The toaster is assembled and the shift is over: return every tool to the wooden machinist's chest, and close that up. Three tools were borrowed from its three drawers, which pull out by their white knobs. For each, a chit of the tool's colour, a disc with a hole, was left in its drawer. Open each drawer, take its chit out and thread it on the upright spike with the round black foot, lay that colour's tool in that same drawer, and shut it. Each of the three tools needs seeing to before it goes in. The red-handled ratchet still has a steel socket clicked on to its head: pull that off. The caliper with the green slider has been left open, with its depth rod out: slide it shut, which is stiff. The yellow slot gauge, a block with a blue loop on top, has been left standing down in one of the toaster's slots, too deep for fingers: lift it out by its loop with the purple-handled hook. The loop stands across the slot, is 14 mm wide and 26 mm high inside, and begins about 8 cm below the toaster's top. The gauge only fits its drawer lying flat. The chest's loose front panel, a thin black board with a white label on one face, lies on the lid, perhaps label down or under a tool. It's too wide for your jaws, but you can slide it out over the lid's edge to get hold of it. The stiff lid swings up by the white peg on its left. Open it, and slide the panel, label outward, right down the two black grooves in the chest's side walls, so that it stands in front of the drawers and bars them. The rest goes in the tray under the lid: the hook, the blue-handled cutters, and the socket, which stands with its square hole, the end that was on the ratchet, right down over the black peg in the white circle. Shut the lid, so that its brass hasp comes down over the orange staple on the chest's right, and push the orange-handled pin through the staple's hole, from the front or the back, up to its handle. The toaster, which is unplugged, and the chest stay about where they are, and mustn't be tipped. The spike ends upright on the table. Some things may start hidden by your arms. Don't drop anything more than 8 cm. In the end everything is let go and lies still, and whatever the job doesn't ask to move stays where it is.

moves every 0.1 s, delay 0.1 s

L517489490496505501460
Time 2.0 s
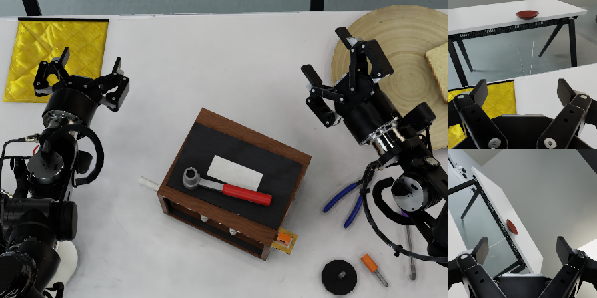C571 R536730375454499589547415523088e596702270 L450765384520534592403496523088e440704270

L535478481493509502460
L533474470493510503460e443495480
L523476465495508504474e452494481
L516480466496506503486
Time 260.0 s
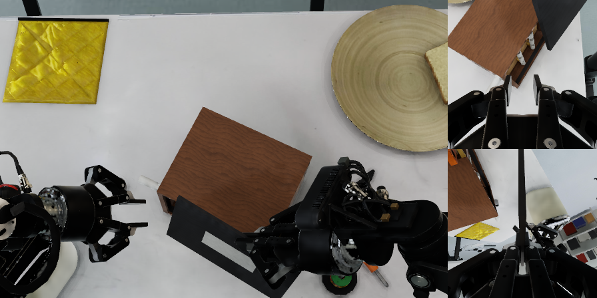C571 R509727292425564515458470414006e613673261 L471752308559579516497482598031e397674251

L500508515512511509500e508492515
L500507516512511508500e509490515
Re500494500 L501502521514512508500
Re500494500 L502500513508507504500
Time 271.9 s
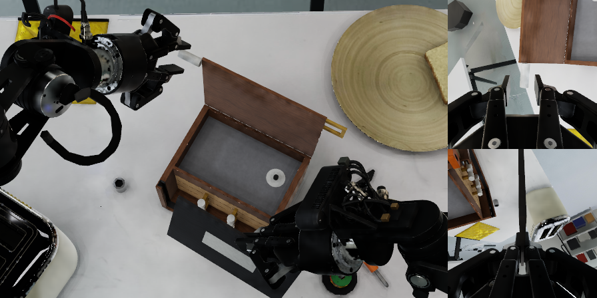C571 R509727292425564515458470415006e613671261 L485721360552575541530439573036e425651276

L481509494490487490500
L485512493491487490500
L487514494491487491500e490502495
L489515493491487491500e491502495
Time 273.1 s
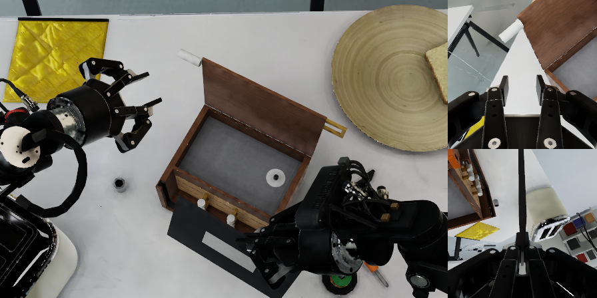C571 R509727292425564515458470415006e613671261 L476733350556563554457467584039e410659267

L493515488494486490500
L493516487494485491500
L493515487494485492500
L494516486494485491500
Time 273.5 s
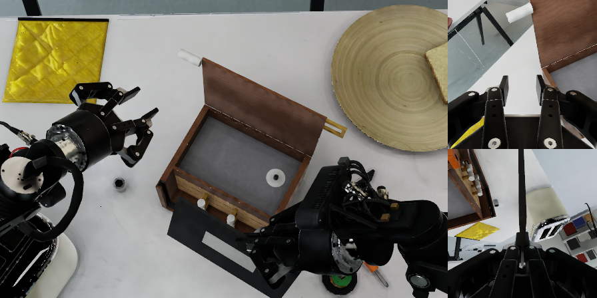C571 R509727292425564515458470415006e613671261 L474738345552559562433483572039e406664264

L494515486494485491500
L494517484494485492500
L494517484495485492500
L494519483494484492500
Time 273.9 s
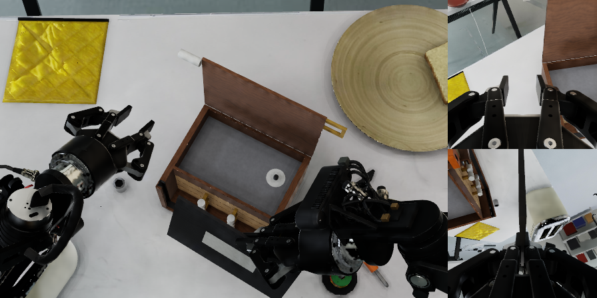C571 R509727292425564515458470415006e613671261 L472742341545556569418495558039e405668262

L493521482493484493500
L493524482494485494500
L492527482494484495500
L491532482494485497500
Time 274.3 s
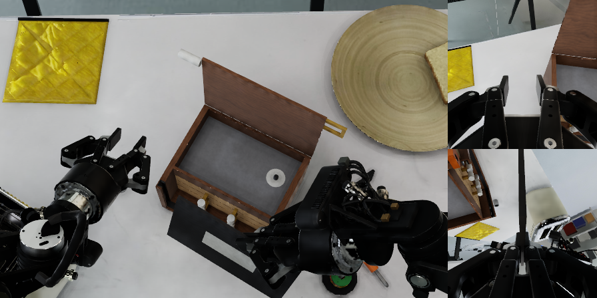C571 R509727292425564515458470415006e613671261 L468750335531558575406508532039e405674263

L491535484494488498500
L491532486495490499500
L491531491495492501500e528486528
L499517507500494503500
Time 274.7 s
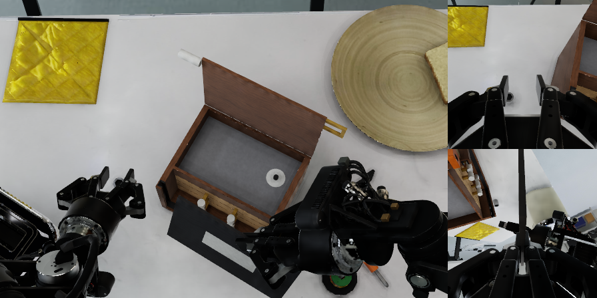C571 R509727292425564515458470415006e613671261 L463764328519565574402511516039e410677266

L499525503498494503500
Re500495500 L503517500498498502500
R495503513504500497495e492496511 L498523498497497503500
R490505525507499494495 L491533498495494505500e524511511
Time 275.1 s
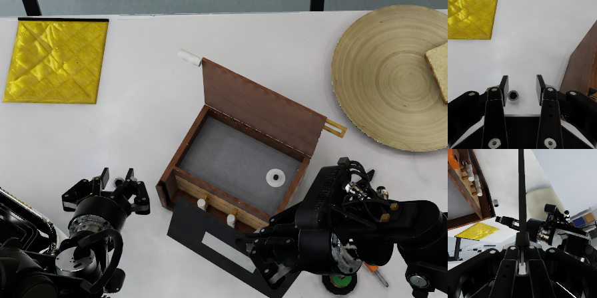C571 R509728294425565515457471414006e612671262 L462772330511567574401508508039e419678273

R485506528508498493495 L494536498495495506500e528515510
R489503516505498496495 L502520500498498503500
R489504515505498496495 L504508498
R490506520506499494495 L501503498
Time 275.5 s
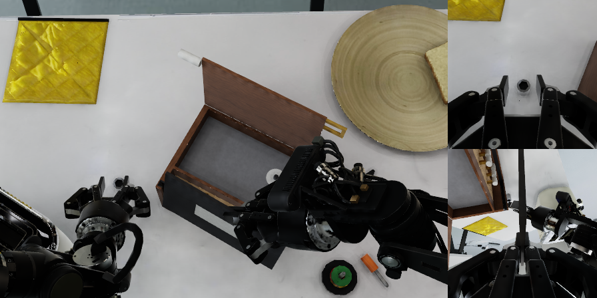C571 R505730303430569521457483412006e605671269 L459783329503571571400502502039e426681276

R489505519506499495495 L500502499e510493506
R490504515505498496495 L500502498e512492507
R494503508503499497495e490493508 L506496504
R496506502502499498495e494493504
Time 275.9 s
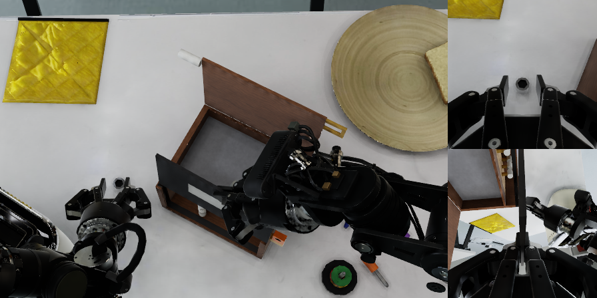C571 R502731311435571526457493410006e600671274 L460783329503571570400503502039e428680278

R498509500502499498495 L497502498
R499510499502499498495 L497501499
R499508498502499498495
R499509498 Le507495504
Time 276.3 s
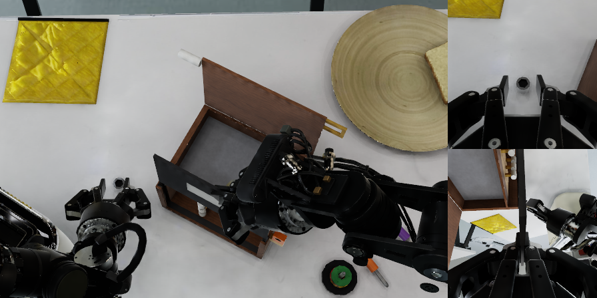C571 R502734312436572528457497410006e598670276 L459783329503571570400502502039e429680278

R498509498501499498495 Le507495504
R499509498 L503498502
R499507498
R499505499 L498501499
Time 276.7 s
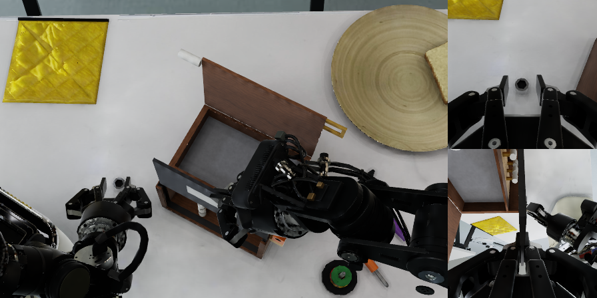C571 R501737312437573528458499409006e597671276 L460783329503571570400502502039e430679279

R499503499 L498501499
hold
hold
hold
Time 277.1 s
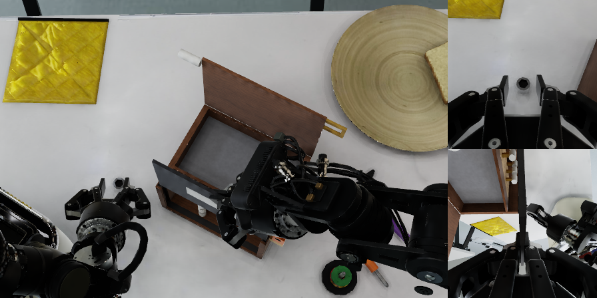C571 R501737311437573528458499409006e597672277 L459783329503571570400502502039e430679279

hold
hold
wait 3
R500502501
R499505501501499501495
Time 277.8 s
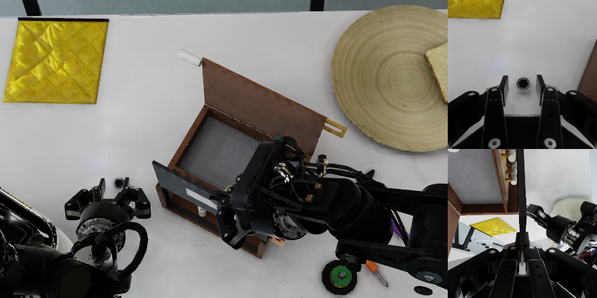C571 R501738312438573528458499409006e597672277 L459783329503571570400502502039e431679279

R499506501
R500506500
R500505501
R500506500
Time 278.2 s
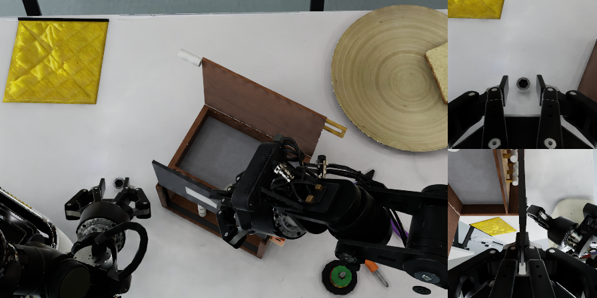C571 R501740312437572528459500409006e597673277 L459783329503571570400502502039e431679279

R500505500
R500504500
R500503502
R501503502
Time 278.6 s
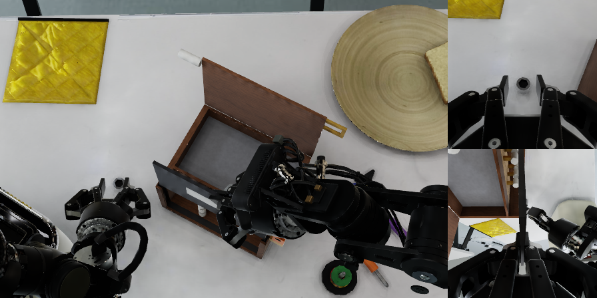C571 R501742313436572528459499409006e597674277 L459783329503571570400502502039e431679279

R501505501
R501507500
R501507499
R500503499
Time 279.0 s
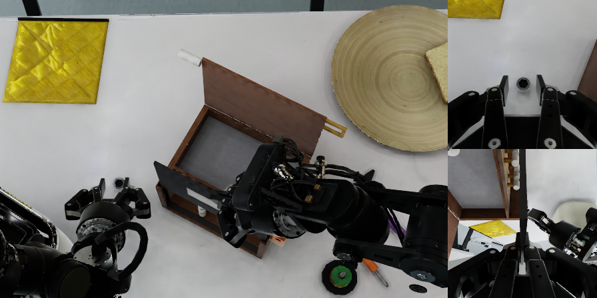C571 R501744313436572528459499409006e596675277 L459783329503571570400502502039e431679279

R500502500
R500501500
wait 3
R500512499
R500523499
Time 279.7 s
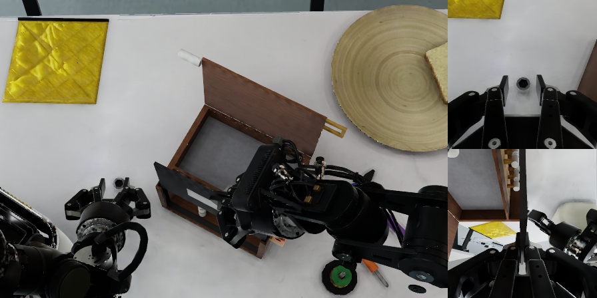C571 R501745313436572528459500409006e596676277 L459783329503571570400502502039e431679279

R501531498
R500533498
R500532498
R500527498
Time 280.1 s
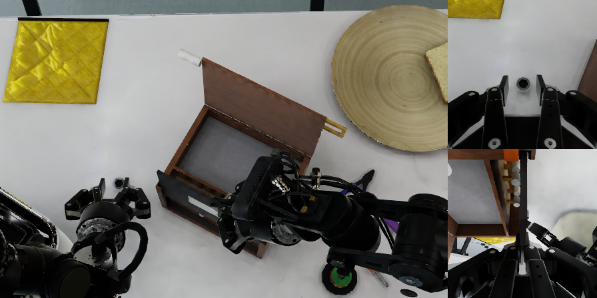C571 R501756313437572529459500409006e595682278 L459783329503571570400502502039e431679279

R500521499
R500518499
R500515499
R500512499
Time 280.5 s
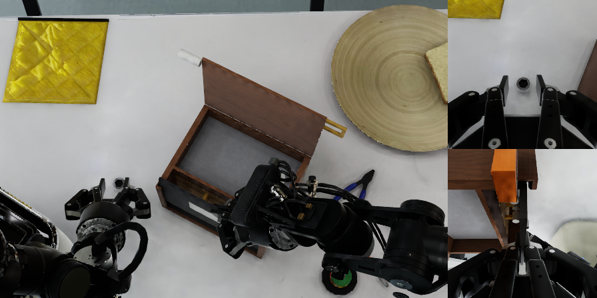C571 R501765313437572528459499409006e593686278 L459783329503571570400502502039e431679279

R500509499
R500508500
R500506500
R500506499
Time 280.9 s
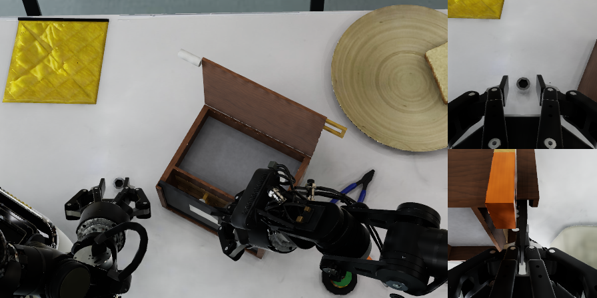C571 R501768313437572528459499409006e592688278 L459783329503571570400502502039e431679279

R501507499
R500507500
R500504500
hold
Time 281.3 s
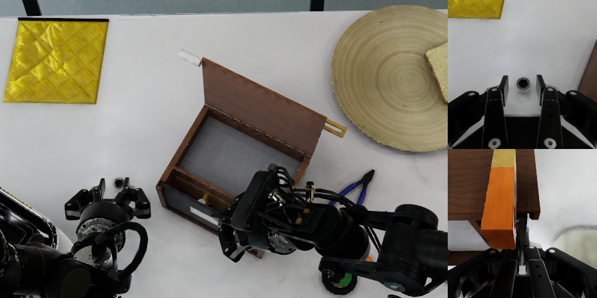C571 R501770313437572528459499409006e592689278 L459783329503571570400502502039e431679279

hold
hold
R500501500499501500515
R500501500499501500515
R500500500500500500511
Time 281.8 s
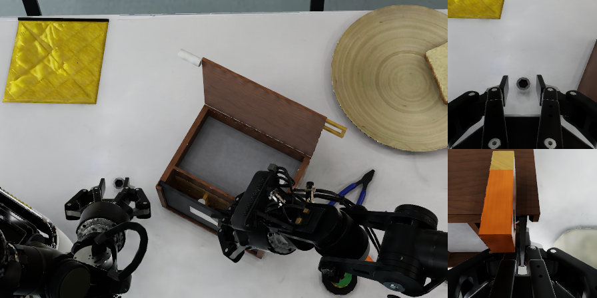C571 R501771313437572528458499409012e592690278 L459783329503571570400502502039e431679279

hold
hold
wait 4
R500484500
R500468500
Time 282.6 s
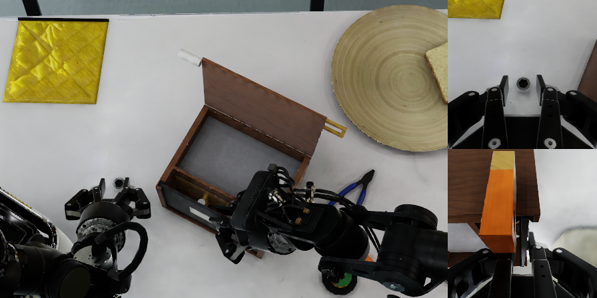C571 R501770312437572528458498409019e592689278 L459783329503571570400502502039e431679279

R500475504
R501491503
hold
hold
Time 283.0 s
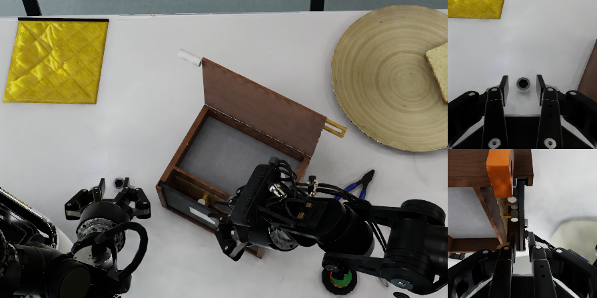C571 R501763312436572528458498409019e594685278 L459783329503571570400502502039e431679279

R501500502
R501500502
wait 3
L501508503
L501514505
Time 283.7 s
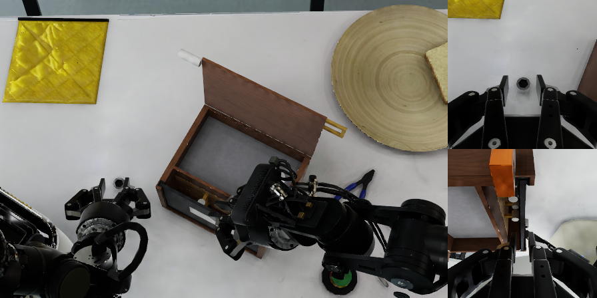C571 R501763313437572528458499409019e594685278 L459783329503571570400502502039e431679279

L500516503
L499514502
L499511501499500501500
L500508500
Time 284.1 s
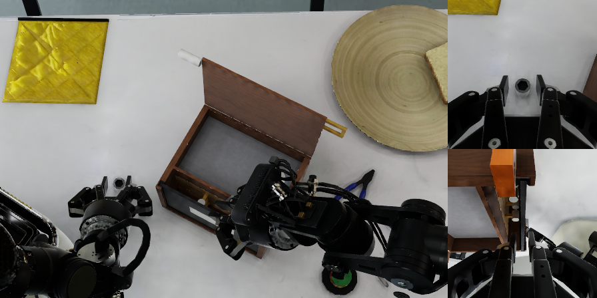C571 R501763313437572528458499409019e594685278 L459788331503571570400502502039e432683278

L501506501
L500507502
L499508502e497509496
L499508501e496510495
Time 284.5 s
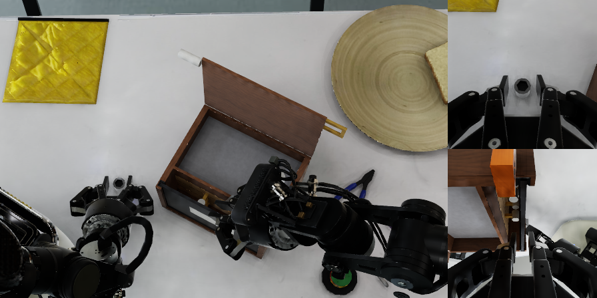C571 R501763313437572528458499409019e594685278 L460791332503571570400502502039e433685278

L495507499
L496504499
L498502500
hold
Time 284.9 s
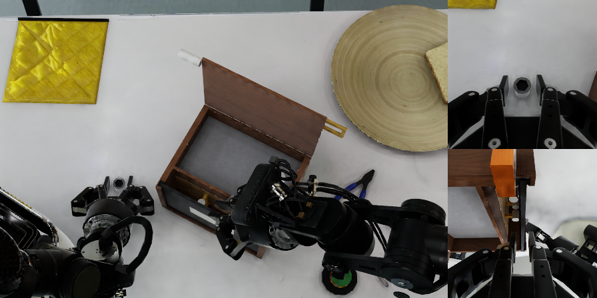C571 R501763313437572528458499409019e594685278 L459792332502571570400501502039e433688277

hold
hold
hold
L500500500500501500461
L500500500500501500461
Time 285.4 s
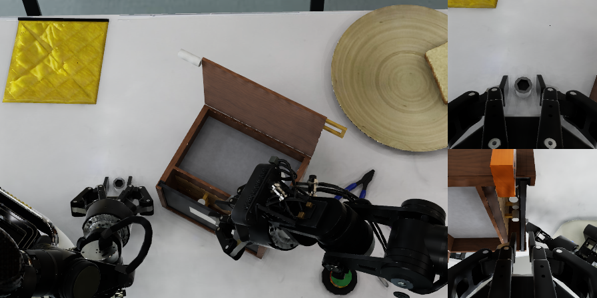C571 R501763313437572528458499409019e594685278 L459793332503571570400501503025e432688277

L499500500500500500475
L499500499500500500478
L499500499500500500478
L499500500500500500478
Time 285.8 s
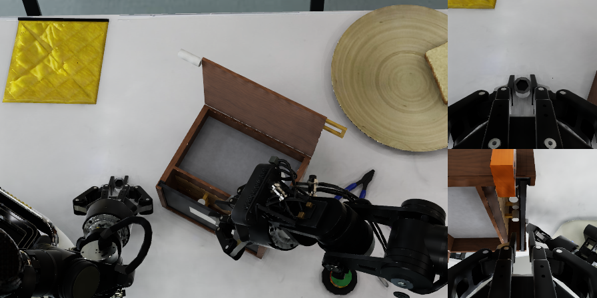C571 R501763313437572528458499409019e594685278 L459793332503571570400502503022e432688277

hold
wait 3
R514494502499501499517 L500490500
R528489504499503499517 L500481500
R533486507499504499510 L501475503
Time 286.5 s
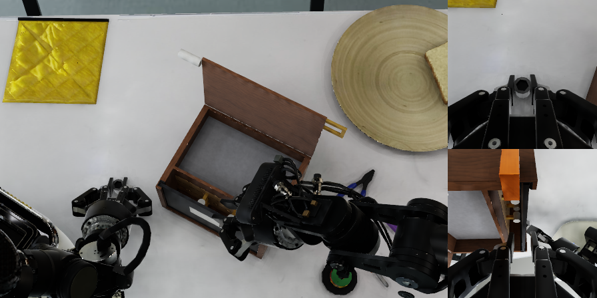C571 R506761313438573528457498410033e597683276 L459790331503572569400501503022e431685277

R534491506499504498500 L505470501500502499490
R535495507499505497500 L510465499498505498490
R536498505499505497500 L510462500498506497490
R535501503498504498500 L513462503499507497490
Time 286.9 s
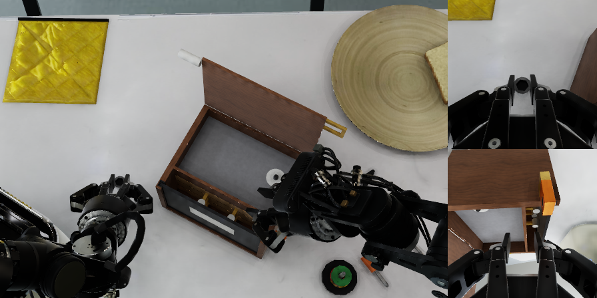C571 R518759315442575530453498412035e603678271 L462780330508574567400503508022e428676278

R535505502498504498500 L516463503500509498490
R535508503499505498500 L519463504500510498490
R522506501499504498500 L512475504500506498490
R522509500498504498500 L512479506501507498490
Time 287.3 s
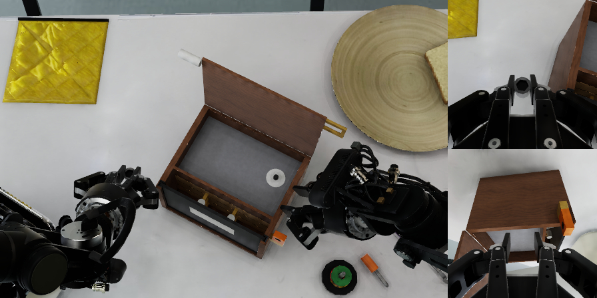C571 R532761317446578532447498415035e609675265 L468766330519575564402507520022e424663277

R528513499498504498500 L517479505501511499490
R534517499498505497500 L520476507502512499490
R533517498497505498500 L521480506502512499490
R533518498497505498500 L522484506502513499490
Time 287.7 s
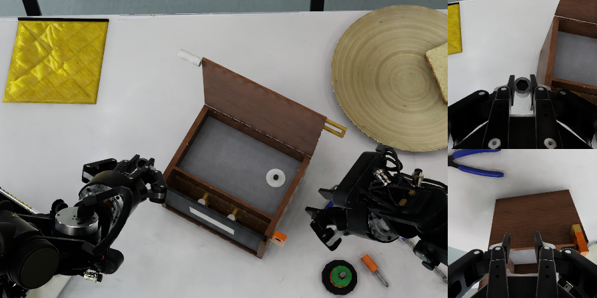C571 R542765316450580532444498417035e612675262 L474760330529575560406508534022e423659276

R533518498498505497500 L521486506502512499490
R531518497498505497500 L521489506502512499490
R532518496498505498500 L524492504502513499490
R532518496498505498500 L524493503501512499490
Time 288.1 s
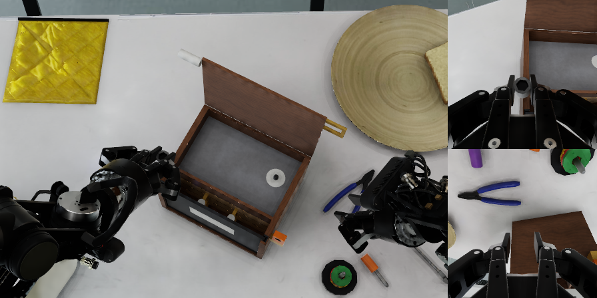C571 R555772316455583533438498421035e614675259 L483756332541573555415509551022e424656277

R533519496498505497500 L524495502501512500490
R532518496498504497500 L526495502502513500490
R532518495498504498500 L527496501502513499490
R532517495498505498500 L527497501502513499490
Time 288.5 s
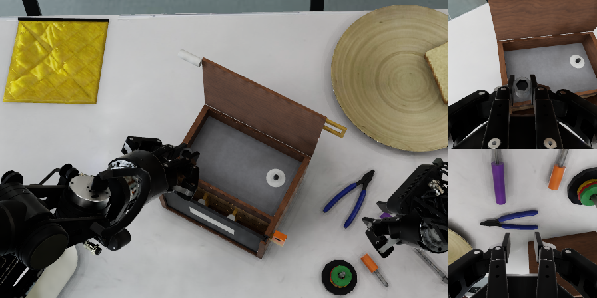C571 R570780315460585534433498426035e616677256 L493754332552572546427509568022e428656278

R533518494498505497500 L527498500502513500490
R532517494498504497500 L526498499501512500490
R519511495499503498500 L532497498502515499490e512507505
R506504498 L537497498503518499490e516509506
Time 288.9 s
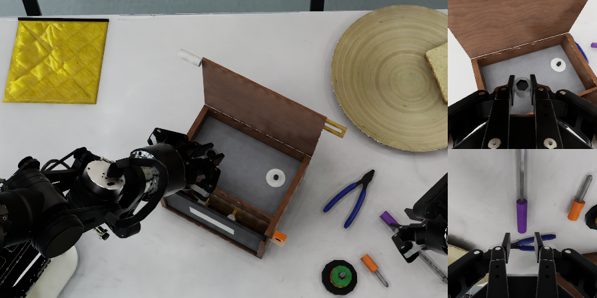C571 R581786314466587534429500430035e616678255 L504753332561570537442507581022e433657280

L522501498501510500490
L523501497501511501490
L533501495502516500490
L524500497502511500490
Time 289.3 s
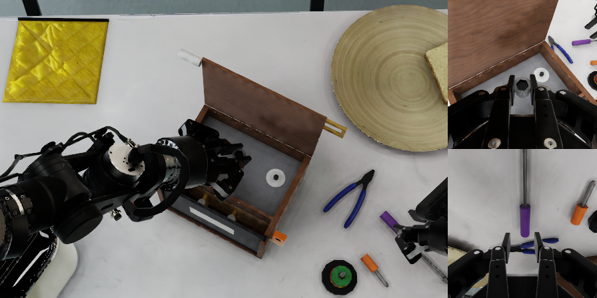C571 R581786313466587535429500430035e616678255 L514754331567570526459505591022e439660282

L522503495501510501490
L524504494501513501490
L523504494502512500490
L514510496501507501490
